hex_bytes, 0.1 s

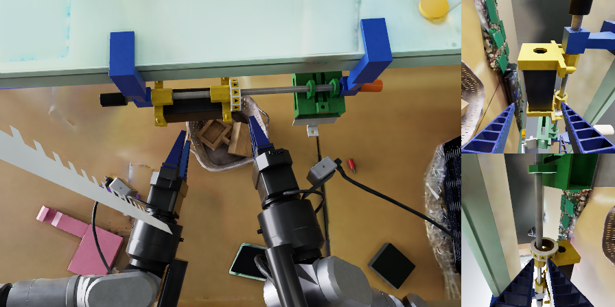R 40 581 198, -20 17 97, 0 99 -17, 21. L -91 644 185, 19 0 98, 0 -100 0, 68. Camera 924, 0 97 24, 100 0 0

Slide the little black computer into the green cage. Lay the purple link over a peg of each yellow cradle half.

82988A80E80483475A7EC8287647DF8567C888B771
